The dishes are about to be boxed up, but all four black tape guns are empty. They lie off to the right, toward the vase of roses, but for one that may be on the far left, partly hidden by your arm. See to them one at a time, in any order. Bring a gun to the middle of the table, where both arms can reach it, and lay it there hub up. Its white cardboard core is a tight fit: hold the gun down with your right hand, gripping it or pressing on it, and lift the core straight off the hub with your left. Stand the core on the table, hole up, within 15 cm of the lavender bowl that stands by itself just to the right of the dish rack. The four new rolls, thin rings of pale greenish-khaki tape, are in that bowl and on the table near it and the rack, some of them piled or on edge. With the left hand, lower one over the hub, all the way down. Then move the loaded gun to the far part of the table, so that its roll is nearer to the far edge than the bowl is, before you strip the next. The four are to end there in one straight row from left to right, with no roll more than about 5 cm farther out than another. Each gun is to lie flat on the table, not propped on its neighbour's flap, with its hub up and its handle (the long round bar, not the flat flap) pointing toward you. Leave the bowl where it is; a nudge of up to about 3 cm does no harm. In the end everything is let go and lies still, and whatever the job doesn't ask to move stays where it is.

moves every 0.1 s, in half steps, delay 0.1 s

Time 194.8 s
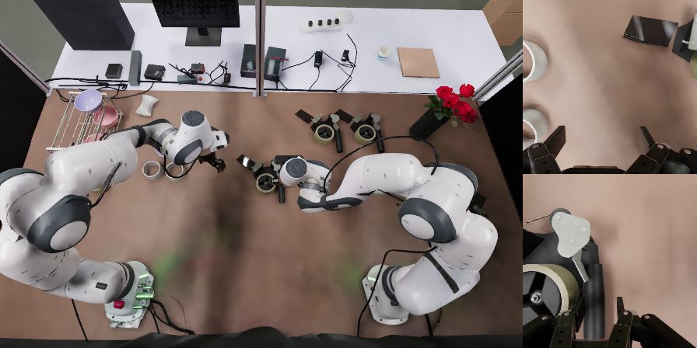C568 R531785354500598519600500501042e607645293 L446759365500600496588498452088e385633285

R488538498 L465490485506498501500
R489532499 L479492489507500499500
R489524503 L482494490505500498500
R492522502 L482494490
R494520503 L482494490
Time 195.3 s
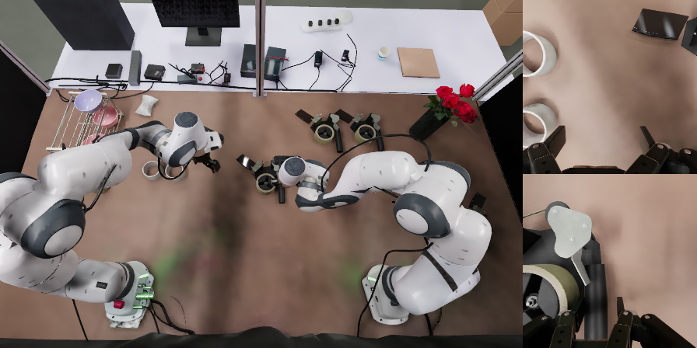C568 R531788353500599517600500501043e606647296 L444759364500600496588498452088e384631282

R495520502 L481494492506498501500
R495518502 L481494492
R495518504 L486494492
R496510507 L492494493
R498504508 L499496497
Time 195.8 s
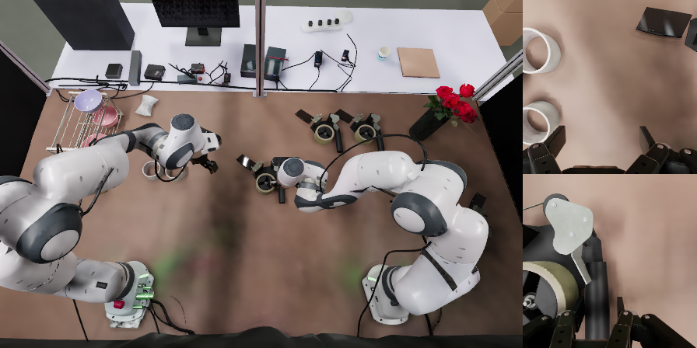C568 R530791353500599516600499502043e605648297 L441758363500600499588499453088e383630280

R499496506 L504500500
R500494504 L506504501
R499494502 L505506503
R500494500 L505504503
R500496500 L504504505
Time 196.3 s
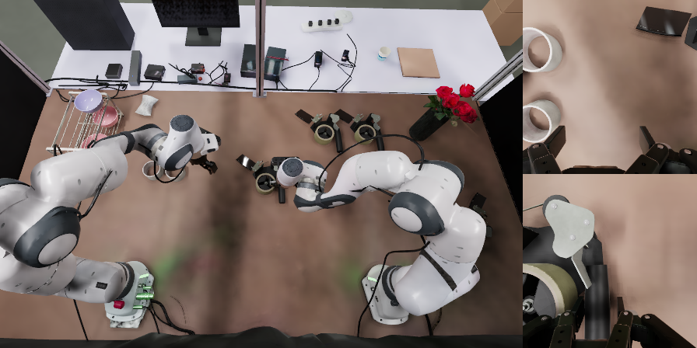C568 R530791354501599517600499503043e604649297 L441758362500600500588500452088e383630278

R500496500 L504504505
R500496500 L504504505
R500496500 L505504503
R500496500 L505504503
R500496500 L505504503
R500496500 L505504503
R500496500500502500460 L504504505
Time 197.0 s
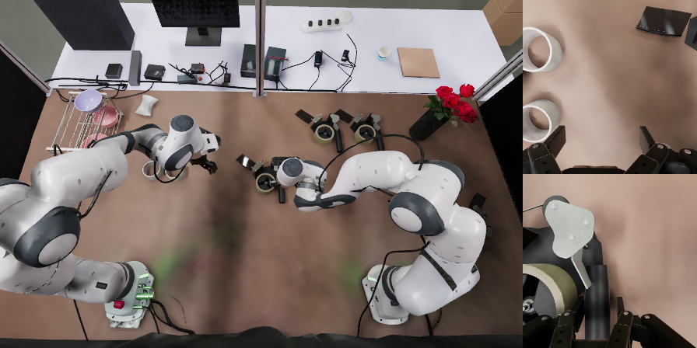C568 R530791354501599517600499502043e604649297 L441758362500600499588500452088e383630279

R500496500500500500460 L504502505
R500496500500500500460 L504502505
R505498498500500500468 L503500504
R504498500500500500468
R504498500500500500468
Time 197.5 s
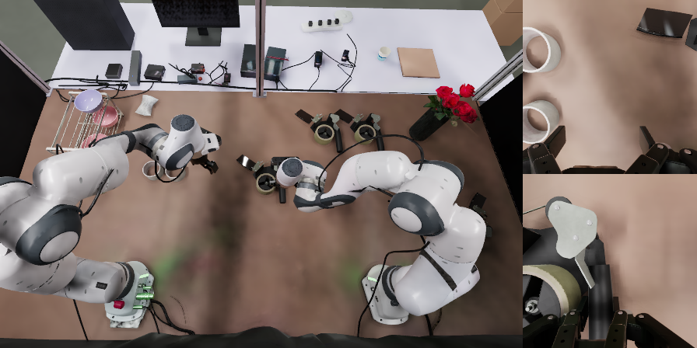C568 R529791354500599517600499502033e604649297 L442758363500600499588499453088e384630279

R504498500
R504498500
R505498498
R505498498
R504486500
R504476500
R509458512
R513438523
R521442550
R527452572
R536470606
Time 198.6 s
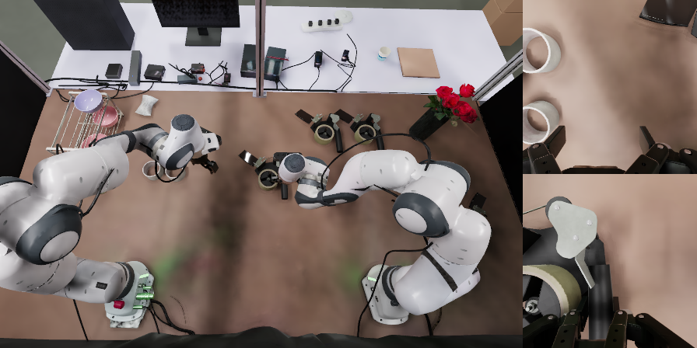C568 R533786359501598519600498501033e607647297 L442758363500600499588499453088e384630280

R540484636495500502490
R542492662494500503490
R538502680494500503490
R535510687494498506490
R534514689494498506490
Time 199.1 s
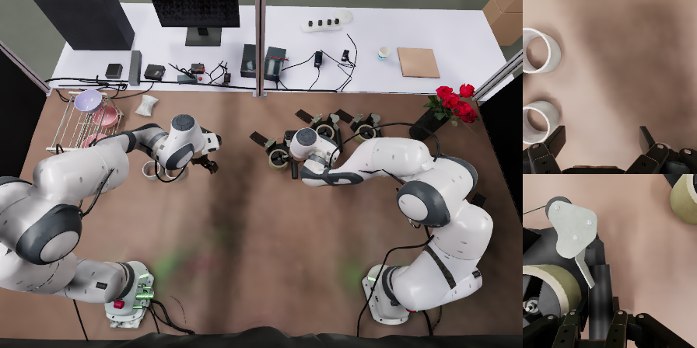C568 R546781384504598520600496499033e612651303 L442758363500600499588499453088e384630280

R527516676494498506490
R522514665494500506490
R510512633493498508490
R501510607493498508490
R490510572493498508490
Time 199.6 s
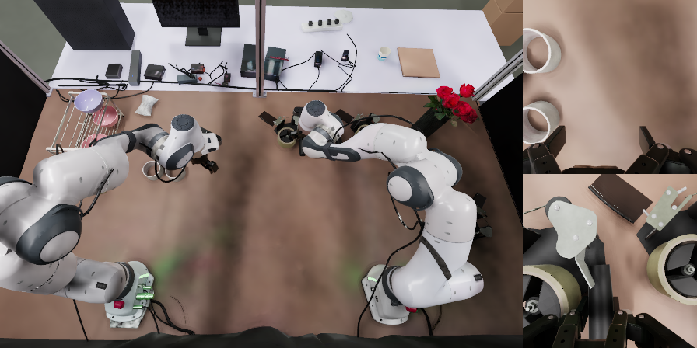C568 R557782416504598519600496498033e615665315 L442758363500600499588500453088e384630280

R485508549493498508490
R481514526494498506490
R479520514494496506490
R478528506494496506490
R478536506494496506490
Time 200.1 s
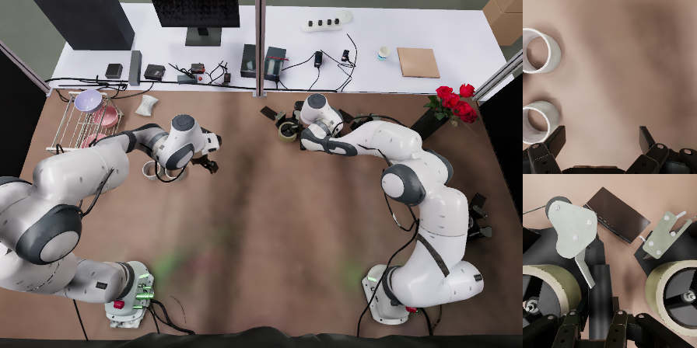C568 R557784421504598519600497498033e615671318 L442758363500600499588500453088e384630280

R480532507494496506490
R481528510496496507490
R482518513499496506490
R481510515499496506490
R481504515499496506490
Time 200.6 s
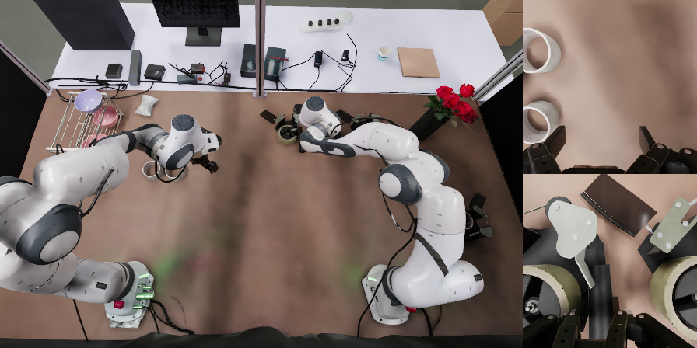C568 R557789420504598517600497498033e615673319 L442758363500600499588500453088e384630280

R482502515499496506490
R482502515499496506490
R483504514499496506490
R484506509499498506490
R485506506
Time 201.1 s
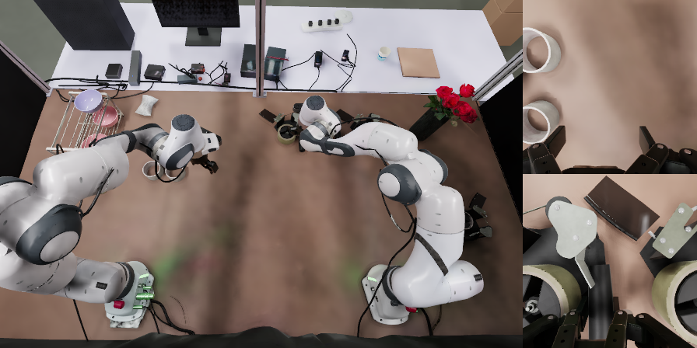C568 R556788421503598517600497499033e614674319 L442758363500600499588500453088e384630280

R489504503
R495500502
hold
hold
hold
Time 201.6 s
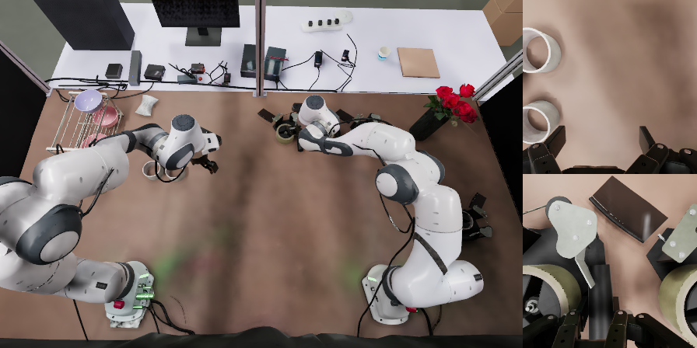C568 R554789422501599517600499499033e614676320 L442758363500600499588500453088e384630280

hold
R502498496
R502498496
R502498496
R502498496
R502498496
R502500496
R502502496
R502506496
R502512496
R502514496
R502514496
R501512498500500500514
R503510499500500500510
R502510501500500500510
R502510501
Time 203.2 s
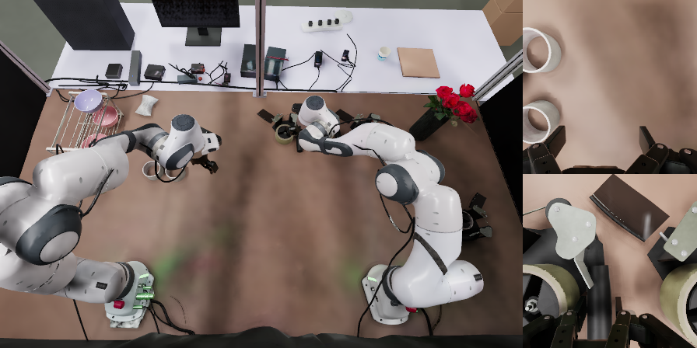C568 R554790422500599517600500499041e614676320 L442758363500600499588500453088e384630279

R504512497
R503512495
R503512495
R505512496
R505510496
R504508497
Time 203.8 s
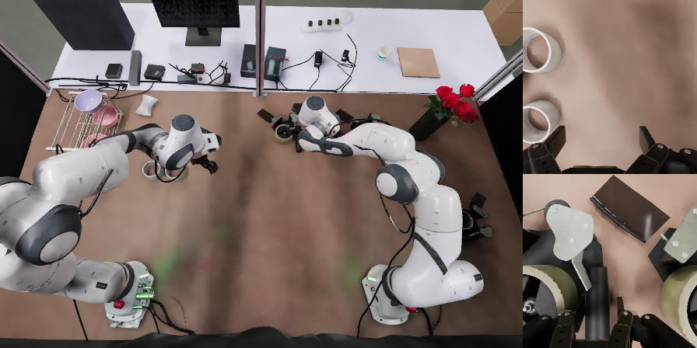C568 R554790422500598517600500499042e614676320 L442758363500600499588500453088e384630279

R503504499
R504496497
R504492493
R503474477
R504456459
R504432438
R505414423
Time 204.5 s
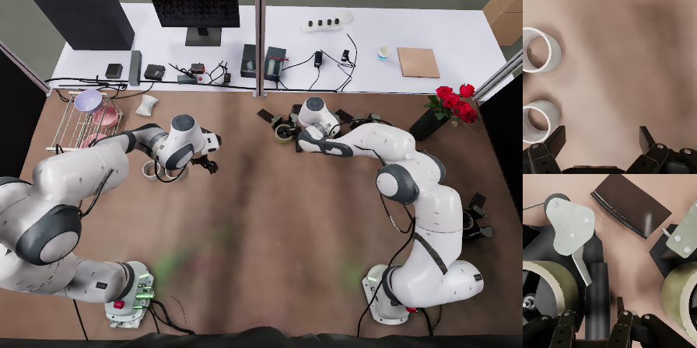C568 R554789419500599516600500500042e615673319 L442758363500600499588500453088e384630279

R517416423501506498500
R531428426501512498500
R567450427500522500500
R594466428499532502500
R635476419498546504500
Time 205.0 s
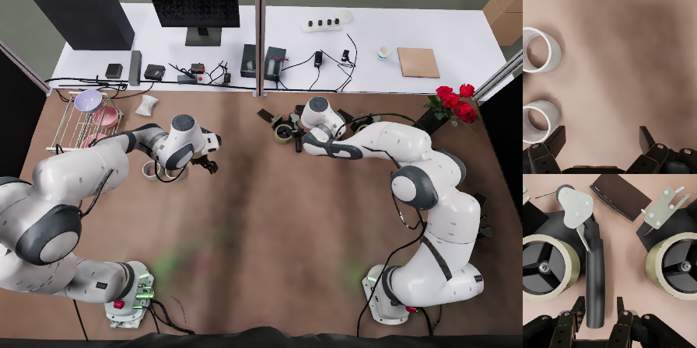C568 R559778409502599516600498495042e619659311 L442758363500600499588500453088e384630279

R668476409498558504500
R695470397499566502510
R709464388499572502510
R712460383499574502509
R709458379501574503500
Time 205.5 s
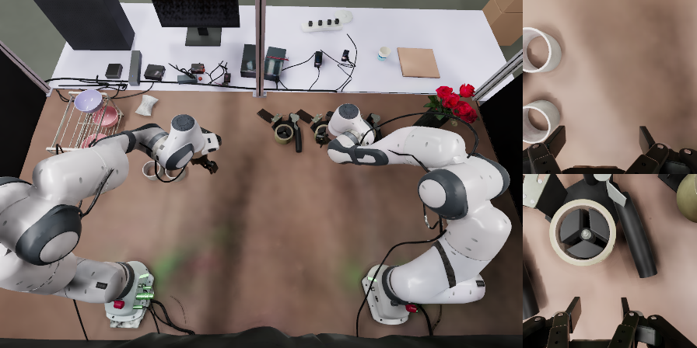C568 R588777396506599510593498463053e628646302 L442758363500600499588500453088e384630279

R706458380501574503500
R703460383504576502500
R699462385504576502500
R697462389504576502500
R694462391504574505500
